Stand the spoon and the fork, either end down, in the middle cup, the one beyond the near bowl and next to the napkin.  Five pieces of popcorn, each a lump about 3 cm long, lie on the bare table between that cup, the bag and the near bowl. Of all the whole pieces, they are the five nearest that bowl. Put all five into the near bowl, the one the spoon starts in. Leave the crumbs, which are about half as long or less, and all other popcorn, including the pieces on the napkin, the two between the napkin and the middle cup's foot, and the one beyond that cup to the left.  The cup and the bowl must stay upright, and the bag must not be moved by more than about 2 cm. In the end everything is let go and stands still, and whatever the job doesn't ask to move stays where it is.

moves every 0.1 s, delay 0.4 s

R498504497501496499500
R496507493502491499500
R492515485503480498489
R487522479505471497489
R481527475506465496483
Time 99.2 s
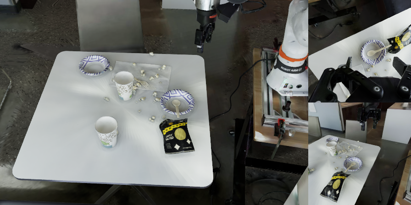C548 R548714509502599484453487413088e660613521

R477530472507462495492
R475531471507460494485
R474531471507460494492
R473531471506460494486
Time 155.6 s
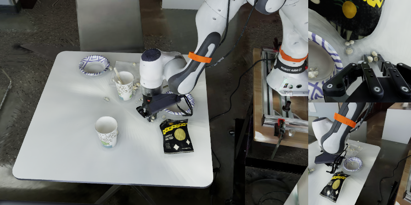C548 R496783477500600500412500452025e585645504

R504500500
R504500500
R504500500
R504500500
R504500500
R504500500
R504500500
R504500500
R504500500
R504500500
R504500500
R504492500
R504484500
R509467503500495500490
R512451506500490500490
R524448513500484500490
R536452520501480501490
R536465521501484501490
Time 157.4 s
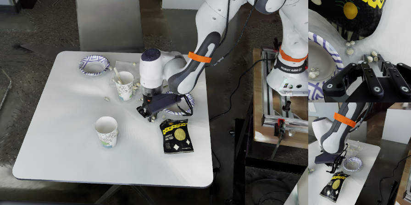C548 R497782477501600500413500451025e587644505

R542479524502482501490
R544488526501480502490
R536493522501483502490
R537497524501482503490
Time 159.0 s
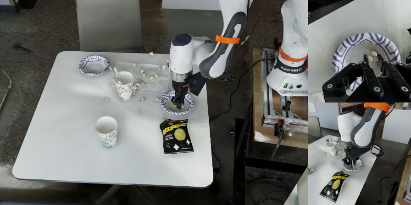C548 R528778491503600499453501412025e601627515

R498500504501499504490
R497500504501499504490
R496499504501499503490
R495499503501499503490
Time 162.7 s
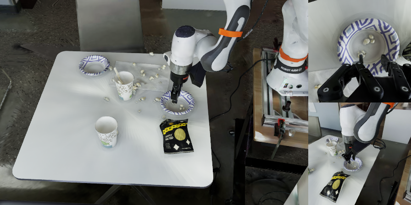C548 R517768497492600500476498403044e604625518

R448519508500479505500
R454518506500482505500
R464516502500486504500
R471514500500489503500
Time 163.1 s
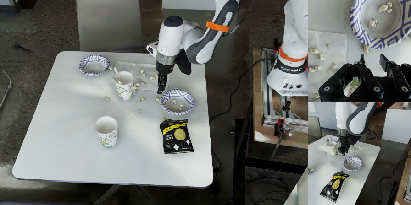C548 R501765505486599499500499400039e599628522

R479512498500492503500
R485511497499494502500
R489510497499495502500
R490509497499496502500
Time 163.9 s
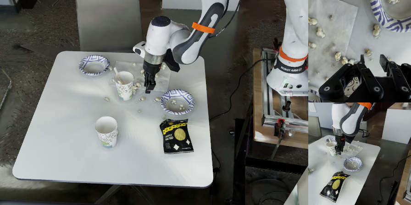C548 R490768507483599498514500401039e592633525

R496504499
R498501499
hold
R501498500
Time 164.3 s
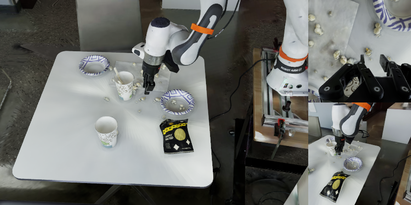C548 R488770507482598497517500402039e591635525

R502498500
R502498500
R502498500
R502498500
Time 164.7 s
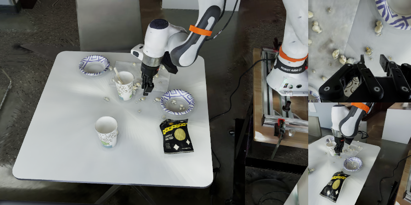C548 R487771506482598497518500402039e590636525

R502498500
R502498500
R502498500
R502498501
R502498501
R502498502
R502499502
R503500502
R503500501
R503501501
R503500500
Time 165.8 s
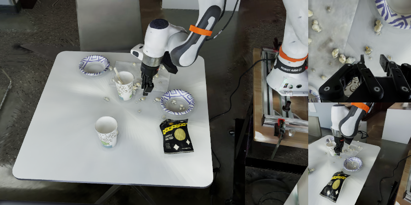C548 R487770506481598497518500402039e590636525

R503500500
R502500500
hold
hold
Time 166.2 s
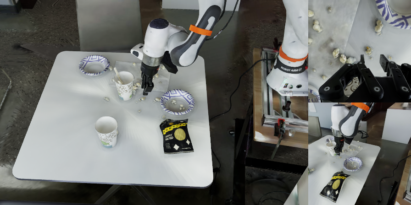C548 R487770506482598497518500402039e590636525

hold
hold
R497509499499503500500
R495517499499506500500
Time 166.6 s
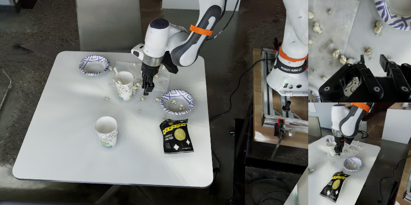C548 R488770506482598497518500402039e590635525

R494517499500506501500
R492522497500505501500
R489523496499504501500
R487524496499503502500
R484523497499502502500
R483521498499502502500
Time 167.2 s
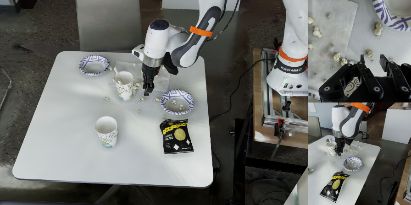C548 R489772507483599498512501401039e589636524

R483517498
R483516497
R484516497
R484515497
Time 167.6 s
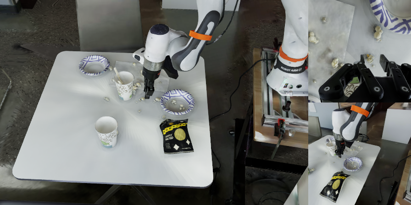C548 R489777507484599499509500400039e587638523

R485514497
R486513497
R486511497
R486510497
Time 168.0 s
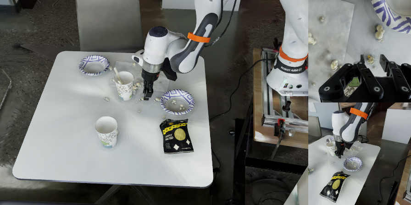C548 R489779507484599499509500400039e586640523

R486510497
R487509497
R487509497
R489509498
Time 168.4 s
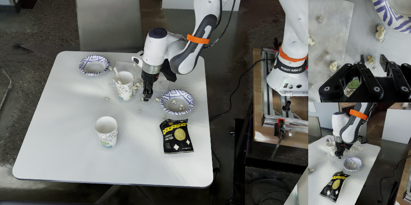C548 R488780507484599499509500400039e585641523

R492507499
R495504500
R498501500500500501461
R500498500500500501461
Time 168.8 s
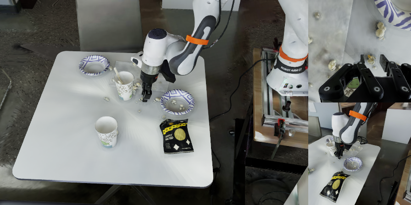C548 R486781506482598498509500400039e584642523

R502499500500500500464
R503499501500500500475
R504500501500500499485
R503500501500500499488
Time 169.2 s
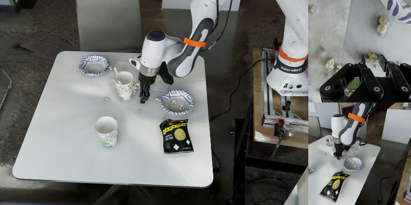C548 R484783506481598498509500400025e583644522

R503500501500500499488
R503500501500500499488
R503500501
R503500501
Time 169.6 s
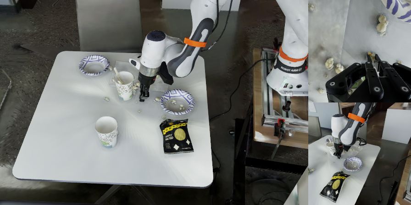C548 R484783506481598498509500400012e583644522

R503500501
R503500501
R503500501
R503500501
R503500501
R503500501
R503500501
R503500501
R502500500
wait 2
R503491500
R505482500
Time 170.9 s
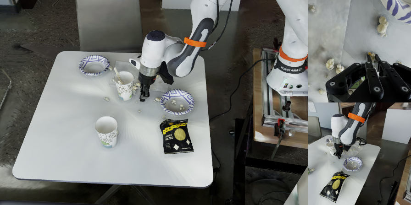C548 R485783506482598498509500400012e583643523

R517465496500500499490
R526447490500500498490
R535445484500500496490
R541449481500500496490
R544457480499501495490
R533471484499501497490
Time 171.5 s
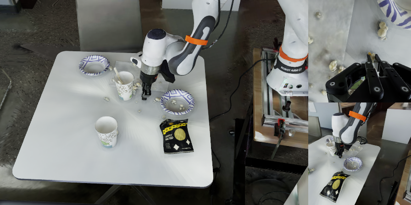C548 R488779507484599499509501400012e586640523

R534481482499501497490
R535488480499501497490
R540492477499502496490
R529492480499502498490
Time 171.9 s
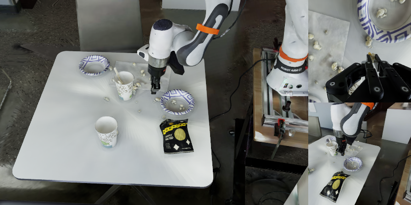C548 R500767503491600500510501400012e596630522

R522502482499502498490
R516509485499502498490
R512516486499502498490
R506514486
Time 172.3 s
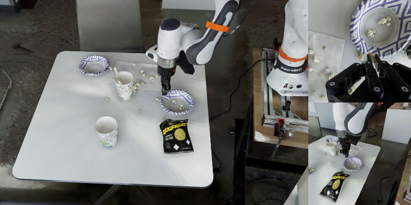C548 R512767499496600501509501400012e601627521

R499515487
R493515488498501501490
R489514488498501502490
R486514489498501503490
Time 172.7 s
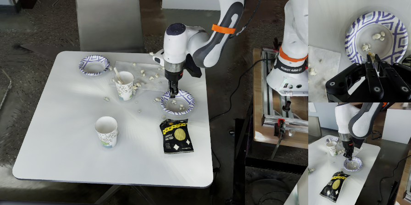C548 R520771498501600502509502400012e602626521

R484512489498501503490
R483509489498501504490
R482508489498501504490
R481508490498501504490
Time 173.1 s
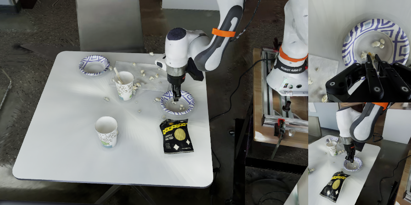C548 R522775497503600502509501400012e600627520

R482507490499501504490
R481506490499501504490
R480504490499501504490
R480502491499501504490
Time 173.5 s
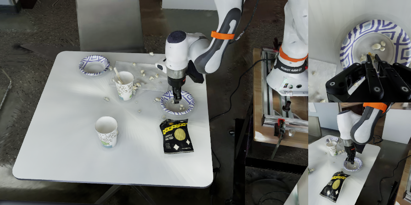C548 R523777497504600501509501400012e598628520

R480501491499500505490
R480501491499500505490
R480501491499500504490
R483501493499500503526
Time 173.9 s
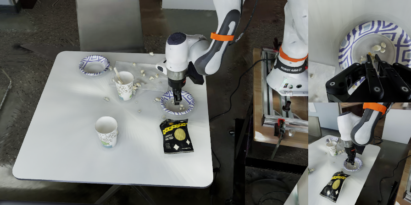C548 R523779497504600501508501400012e597629520

R488502495499501502526
R493502498500501501526
R498501499500500500516
R501500500500500500506
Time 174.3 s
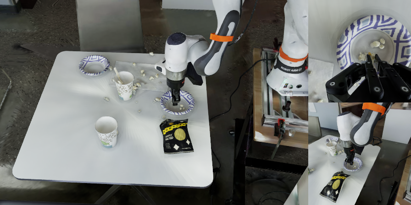C548 R520779495501600500508500400013e597630519

R502499500
R502498501
R502498501
R502498501
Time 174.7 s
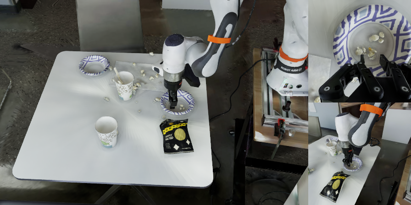C548 R517780495500600500508500400039e595631519

R502498501
R502498501
R502498501
R502498501
R502498501
R502498501
R502498501
R502498501
R502499501
R502499501
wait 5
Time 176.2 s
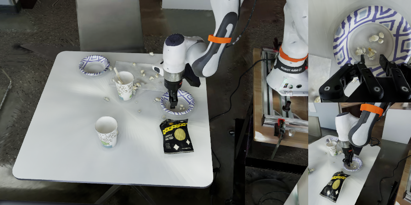C548 R518779495500600500508500400038e596631519

R500493499500500499500
R500486499500500498500
R494469502500500494500
R489455505500500491500
R474459511500500489500
R461470515500499489500
R457491516499499490500
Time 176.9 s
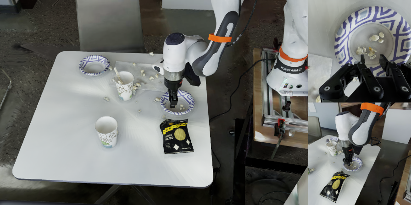C548 R518777495501600501507501400038e597630519

R457508514499498490500
R462520510498498490500
R466525506498498491500
R472523502498498493500
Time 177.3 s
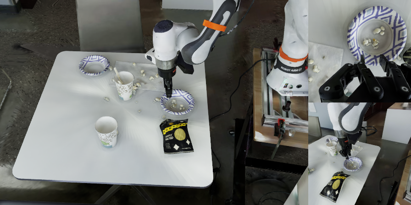C548 R511764501509600502505502400038e598629521

R478518500499498495500
R484513497499498496500
R489508497499498497500
R492506497499498497500
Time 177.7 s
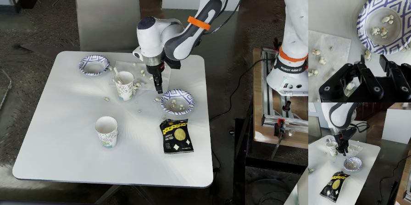C548 R503767505516599502505501400038e591634523

R494505497499498497500
R495506497499498497500
R495507497499498497500
R495507497
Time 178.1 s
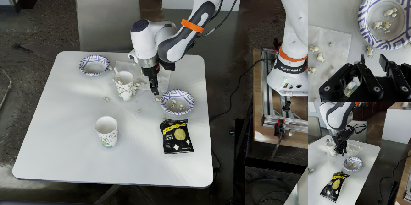C548 R501769505517599502505501400038e588638523

R496505497
R497503497
R499500498
R500498499
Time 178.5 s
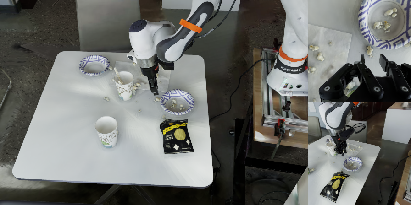C548 R500769505519598502506500400038e587639523

R501497500
R501498501
R502498502
R502499502
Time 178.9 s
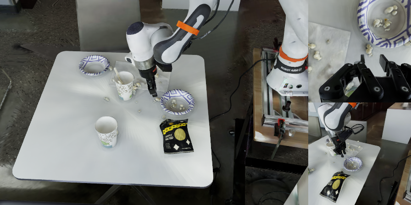C548 R499771504520598501507500400038e585641523

R502498501
R502498500
R502498500
R502498500
R502498500
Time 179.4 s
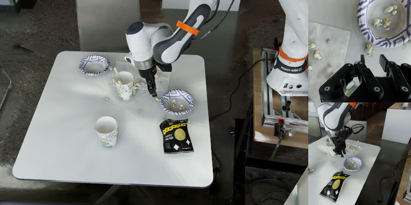C548 R499771505520598501507500400038e585641522

R502498501
R502499501
R503499501
R503500500
R503500500
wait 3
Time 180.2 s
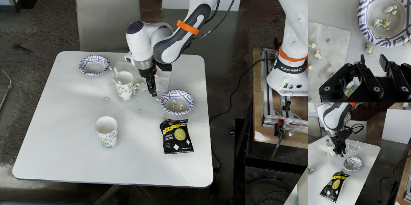C548 R499770505520598501507500400038e585641522

hold
hold
R500510500
R502518499
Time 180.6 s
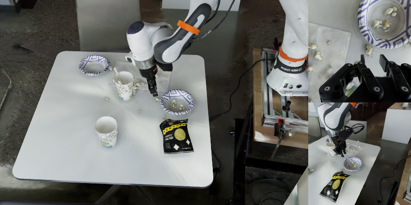C548 R500770505520598501507500400038e586640522

R501518499
R500522499
R498523499
R497523500
R497522500
R496520500
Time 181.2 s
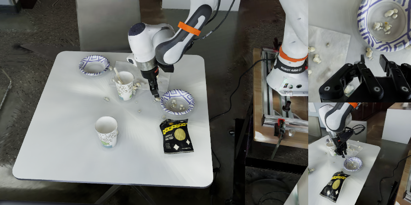C548 R502773505521598501507500400038e585641522

R495516499
R495515499
R495515499
R495515499
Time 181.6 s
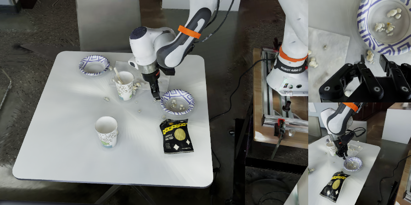C548 R503777505521598501507500400038e584642522

R495514499
R494513499
R494511499
R494510500
